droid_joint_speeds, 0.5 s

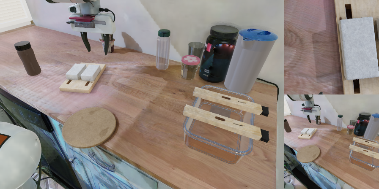R joints 22 14 0 -104 -1 119 -128, 580 231 125, 0 0 -100, -27 96 0, 79. Camera 1 -349 468, 68 40 -62, 49 -87 -1

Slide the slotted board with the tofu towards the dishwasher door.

[0.16, 0.27, 0.00, 0.40, 0.01, -0.13, -0.05, 0.00]
